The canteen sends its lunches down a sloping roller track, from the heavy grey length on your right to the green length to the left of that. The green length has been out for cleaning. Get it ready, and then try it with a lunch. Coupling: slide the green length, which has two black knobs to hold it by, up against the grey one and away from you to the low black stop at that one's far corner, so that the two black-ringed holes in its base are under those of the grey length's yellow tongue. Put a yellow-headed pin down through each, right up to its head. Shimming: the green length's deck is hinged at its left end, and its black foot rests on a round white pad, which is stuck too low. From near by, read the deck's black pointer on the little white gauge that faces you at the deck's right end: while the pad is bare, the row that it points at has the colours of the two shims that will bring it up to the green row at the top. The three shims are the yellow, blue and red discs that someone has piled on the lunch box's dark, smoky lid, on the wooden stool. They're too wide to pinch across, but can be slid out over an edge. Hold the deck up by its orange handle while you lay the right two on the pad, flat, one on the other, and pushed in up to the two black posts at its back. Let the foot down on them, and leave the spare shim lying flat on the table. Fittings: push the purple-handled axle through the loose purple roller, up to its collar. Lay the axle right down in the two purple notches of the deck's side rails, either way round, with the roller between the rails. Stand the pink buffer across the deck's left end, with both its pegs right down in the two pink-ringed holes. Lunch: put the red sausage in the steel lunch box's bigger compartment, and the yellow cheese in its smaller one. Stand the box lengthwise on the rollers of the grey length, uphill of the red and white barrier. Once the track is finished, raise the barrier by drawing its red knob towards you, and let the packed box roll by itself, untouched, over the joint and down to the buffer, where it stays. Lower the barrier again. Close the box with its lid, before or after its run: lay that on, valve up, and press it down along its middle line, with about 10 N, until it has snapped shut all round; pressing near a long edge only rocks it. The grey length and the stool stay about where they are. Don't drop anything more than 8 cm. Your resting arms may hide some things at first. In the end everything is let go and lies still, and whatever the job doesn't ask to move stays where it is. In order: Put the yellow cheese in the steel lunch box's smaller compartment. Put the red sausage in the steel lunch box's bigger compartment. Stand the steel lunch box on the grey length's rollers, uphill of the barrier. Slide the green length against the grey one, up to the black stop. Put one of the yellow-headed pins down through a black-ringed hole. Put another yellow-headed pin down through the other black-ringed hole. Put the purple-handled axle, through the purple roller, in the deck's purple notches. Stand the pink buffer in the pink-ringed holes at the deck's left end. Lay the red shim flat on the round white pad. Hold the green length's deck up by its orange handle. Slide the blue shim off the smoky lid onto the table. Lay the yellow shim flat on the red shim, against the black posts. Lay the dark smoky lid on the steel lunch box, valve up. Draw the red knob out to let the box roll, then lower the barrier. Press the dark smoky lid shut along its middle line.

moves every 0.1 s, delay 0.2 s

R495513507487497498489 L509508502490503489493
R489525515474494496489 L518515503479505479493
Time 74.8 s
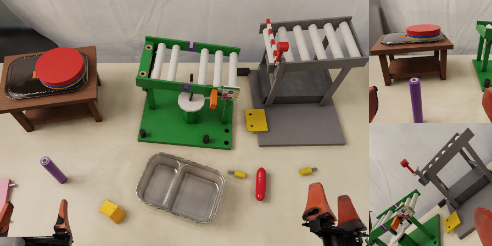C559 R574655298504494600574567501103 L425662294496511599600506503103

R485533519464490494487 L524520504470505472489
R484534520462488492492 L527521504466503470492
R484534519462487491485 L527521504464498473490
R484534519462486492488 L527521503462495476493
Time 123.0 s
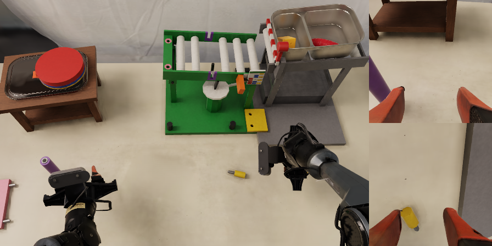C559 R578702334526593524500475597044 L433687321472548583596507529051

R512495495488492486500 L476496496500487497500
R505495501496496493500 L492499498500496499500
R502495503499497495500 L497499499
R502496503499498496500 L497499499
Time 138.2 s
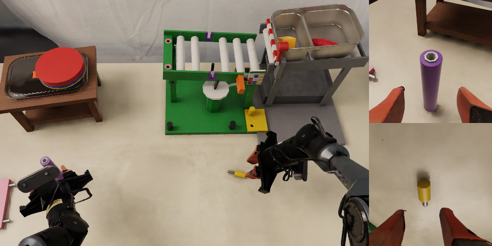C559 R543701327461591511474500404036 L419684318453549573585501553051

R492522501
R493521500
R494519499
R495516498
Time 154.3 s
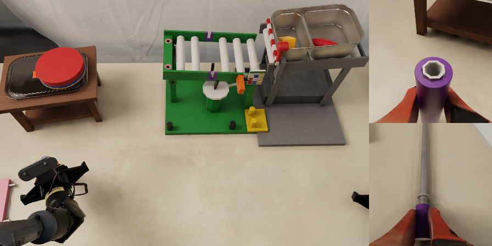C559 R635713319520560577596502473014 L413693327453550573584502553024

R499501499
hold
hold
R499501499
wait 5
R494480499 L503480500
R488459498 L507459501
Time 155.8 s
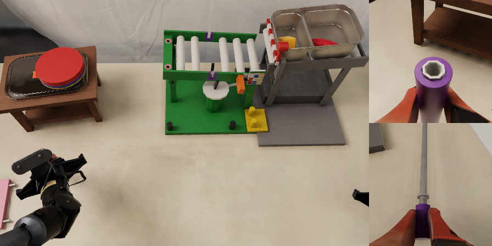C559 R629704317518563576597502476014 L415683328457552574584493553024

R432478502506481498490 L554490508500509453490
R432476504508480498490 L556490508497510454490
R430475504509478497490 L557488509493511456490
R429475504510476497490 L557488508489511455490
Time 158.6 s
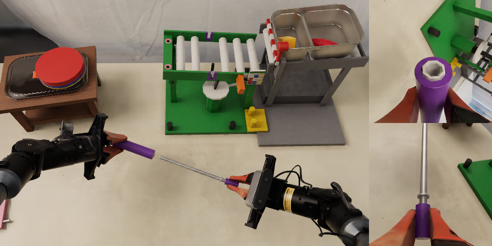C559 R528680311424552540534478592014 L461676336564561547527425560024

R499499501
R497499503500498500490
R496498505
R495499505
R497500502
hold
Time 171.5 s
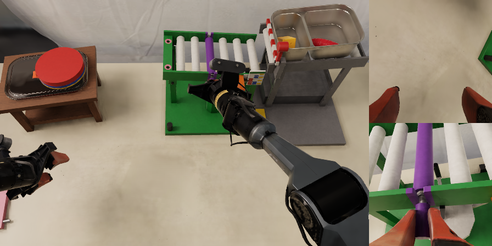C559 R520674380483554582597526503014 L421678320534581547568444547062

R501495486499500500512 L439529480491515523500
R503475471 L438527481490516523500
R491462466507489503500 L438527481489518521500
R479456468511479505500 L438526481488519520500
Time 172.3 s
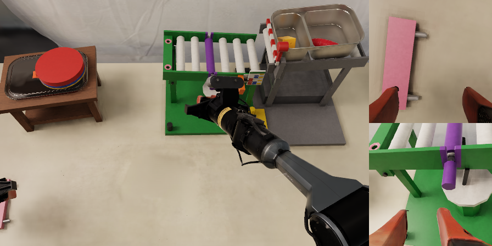C559 R512672365462553576592531525033 L383694305504598521597491522062

R455464472514460511500 L493505499499503502500
R456465472514460511500 L497504501
R458468474514459511500 L497504500
R460467475514459511500 L498504500
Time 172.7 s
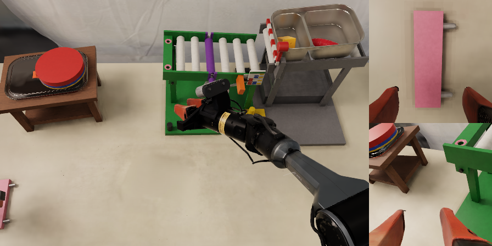C559 R497666355426538555567537565037 L376697303500599515599499512062

R475472483511473508500 L498503500
R489477491509486505500 L499502500
R499482499507495502500
R501483504507499502500
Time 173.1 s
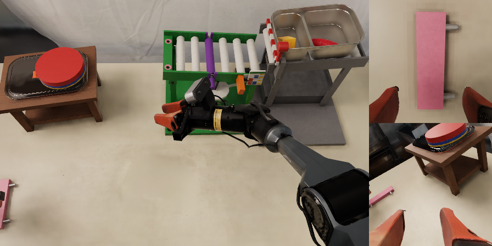C559 R484662347407526525533537587037 L375698303499599515599499512062

R502483505506499502500
R502483504506500502500
R502485503505500502500
R501490502503500501500
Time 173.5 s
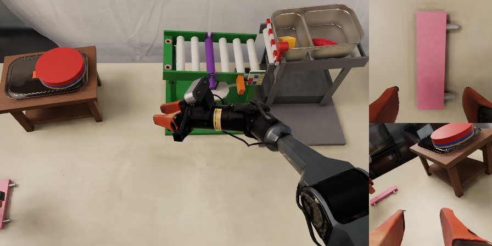C559 R484660347406525523531536588037 L375698303499599515599499512062

R500491501
R500493500
R500496499
hold
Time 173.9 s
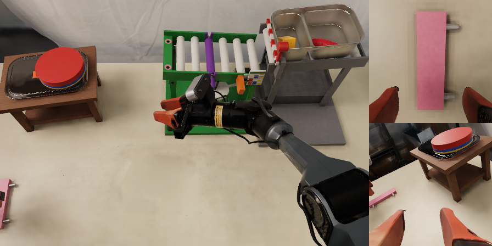C559 R484658348406523523530533589037 L375698303499599515599499512062

hold
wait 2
L500512501
L500522503
L500523503
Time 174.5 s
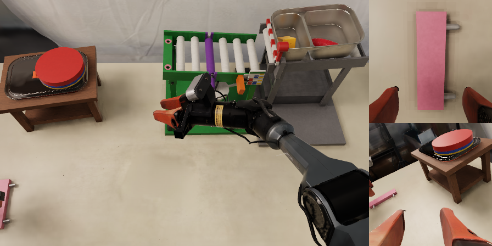C559 R484657348406523524530533590037 L375698303499599515599499512062

L501521503500500500492
L502518504500500500492
L502516503500500499495
L503514503
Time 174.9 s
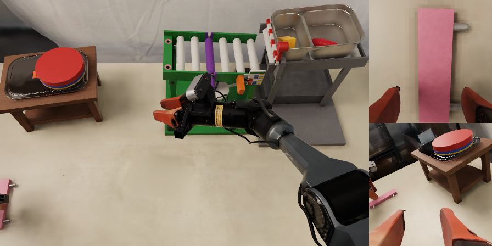C559 R484657348406523524530533590037 L374705303499599514599500512058

L503510503
L503509503500500500495
L504509503500500500495
L504509502
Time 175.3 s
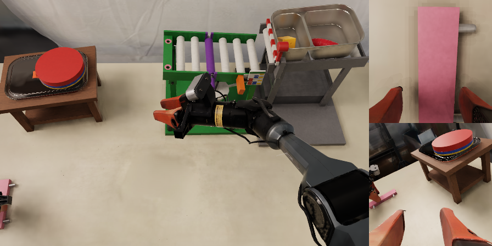C559 R484657348406523524530533590037 L373710304499599514599499512054

L504510502
L504507502
L504504502500500499489
L504502501500500499489
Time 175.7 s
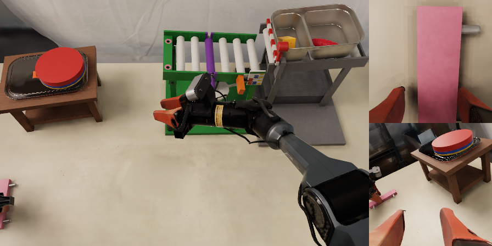C559 R484657348406523524530533590037 L373712304498599514599500512050

L504501501501500499494
L504501501
L504501501
L503500501
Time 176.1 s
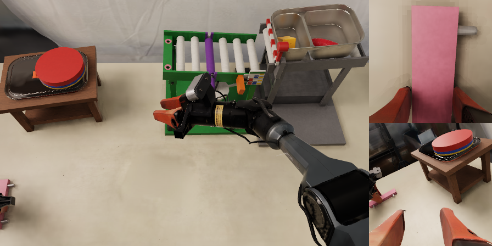C559 R484657348406523524530533590037 L374713304499599514599500512040

L502500500500500500460
L501500500500500500460
L501500500500500500463
L501500500500501500463
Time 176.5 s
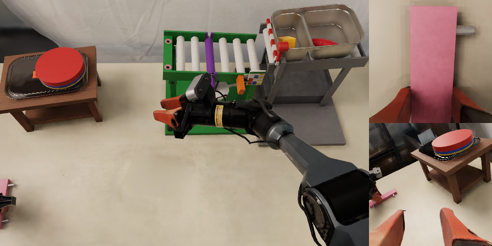C559 R484657348406523524530533590037 L374713304499599515599499512037

L501500500500500500463
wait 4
L506479502500502501490
L511458505501504503490
L525453514505518513490
L536457522509531522490
L545465529513540527490
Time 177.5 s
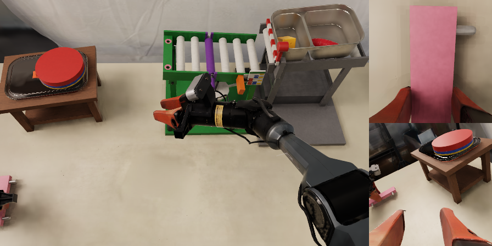C559 R484657348406523524530533590037 L378707306498599516600501508037

L548468533516543527490
L548467536519543526490
L549465538521542524490
L550464538522540521490
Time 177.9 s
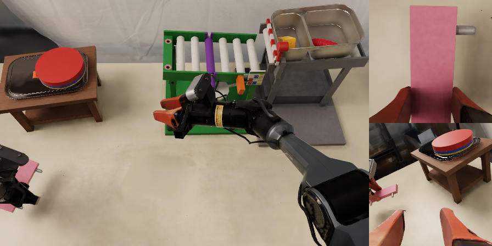C559 R484657348406523524530533590037 L395696314483593533590528467037

L552464538523539519490
L553463539523537517490
L554463539523536515490
L556461538524534513490
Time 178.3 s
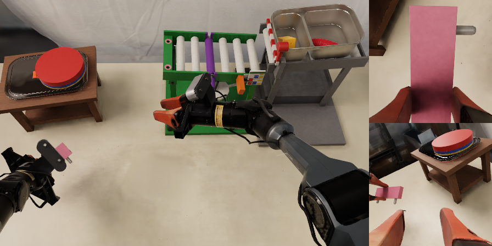C559 R484657348406523524530533590037 L412688324485579559558555440037

L557461537524533511490
L558461537523532509490
L558461538523531509490
L559460539523530507490
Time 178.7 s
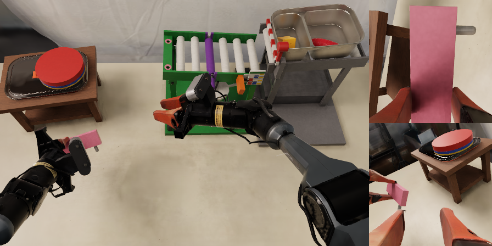C559 R484657348406523524530533590037 L430679335503563578524575438037

L560459538524530506490
L561458536524530504490
L561458535524530503490
L542468524517520502490
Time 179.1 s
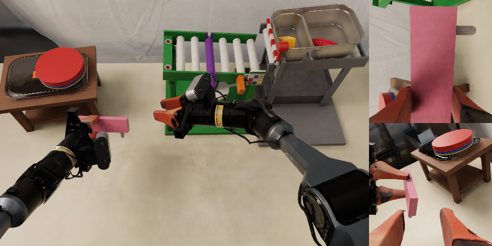C559 R484657348406523524530533590037 L448670347526546585498588453037

L522478513510511501490
L507487506505504500490
L503490505503502499490
L502489505503501498490
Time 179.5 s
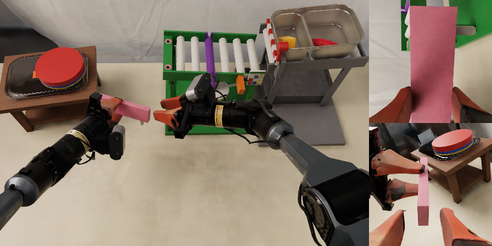C559 R484657348406523524530533590037 L461663353543535583486594467037

L502489505503501498490
L501490504503500499490
L500494503
L499498502
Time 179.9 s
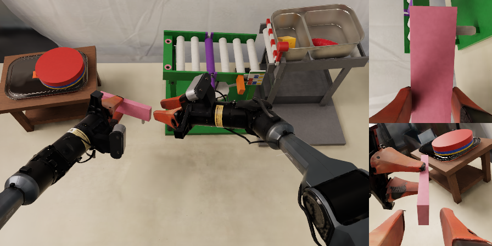C559 R484657348406523524530533590037 L461662354544533583486594469037

hold
hold
hold
R490502503
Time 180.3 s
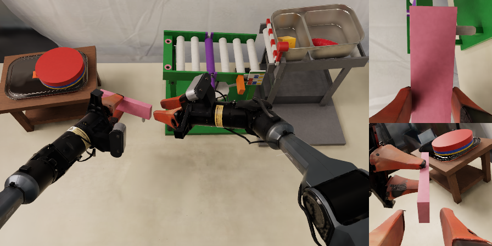C559 R484657348406523524530533590037 L462661354544533583486595470037

R482504505
R479506508500500501500
R479508508
R486507507
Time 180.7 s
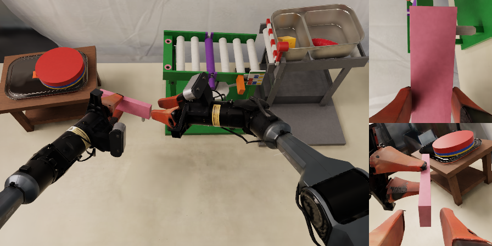C559 R480658348405522523529533590037 L461661355544532584487595471037

R490505507501501500489
R490504507501501500489
R489504506501501500494
R489505506
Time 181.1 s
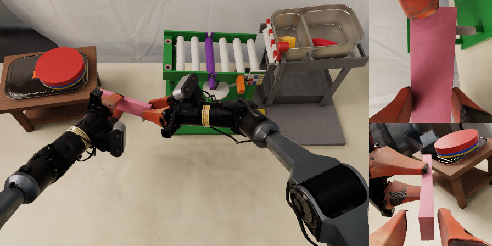C559 R477659349405521523529534589030 L461661355544532584487595471037

R490505506
R490505506
R492504505
R495504504502500499488
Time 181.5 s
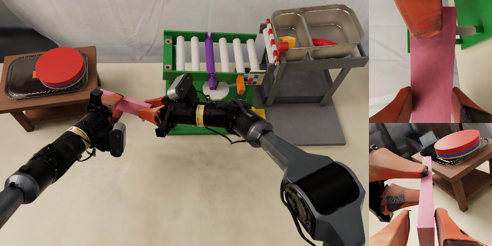C559 R473660350405521523529534589027 L461661355544532584487595471037

R497503504501500499488
R498503504501500499494
R497502502
R497502501
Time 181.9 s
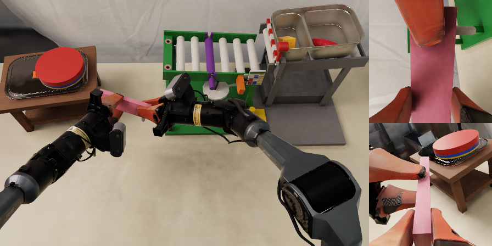C559 R473660350405521524530534589016 L461661355544532584486595471037

R498502501
R499502500501500499484
R500502500501500499484
R500502500500500499487
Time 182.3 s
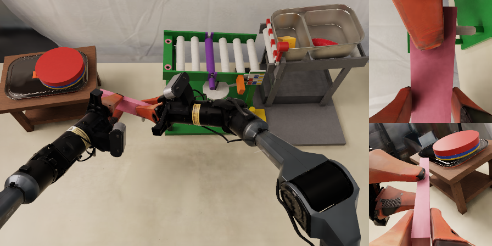C559 R472660351405521524530534589015 L461661355544532584486595471037

R500502500500500499487
R500501500500500500487
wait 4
L500500500500500500525
L500500500500500500525
L500500500500500500521
L500501499499500500505
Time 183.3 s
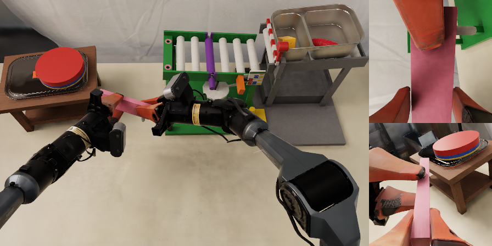C559 R472661351405521524530533590014 L461661355544532584487595471049

R501497499
R501497499
R501497499
R500496500 L490493483
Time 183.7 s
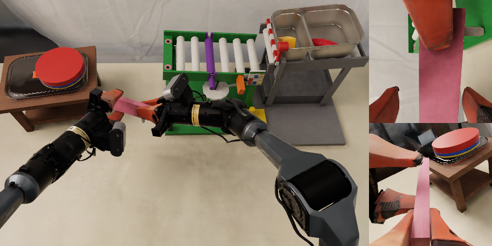C559 R472662351405522523530534589014 L461661355544532584488595470062

R500496500 L480485466
R500496500 L475467474498492494517
R500497500 L476453491497483487517
R506484515504513496490 L477444511495476480520
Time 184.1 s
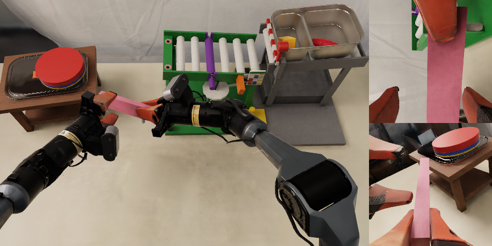C559 R472662351405522523530533589014 L458656349544531584488595471066

R512470530508526492490 L476440522495473476512
R518468543508537489490 L474448533494469472506
R522472551507541490490 L469458541493466469500
R524479555505543492490 L463477550492464467500
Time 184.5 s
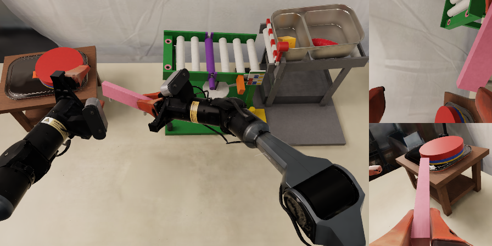C559 R474657356412526539545524586014 L450636353527525593517594469089

R526484557504544494490 L460493555491462465500
R527489555504545496490 L459506557493461465500
R527496552503545498490 L459514555494460466500
R527509551502546501490 L463527550497459466500
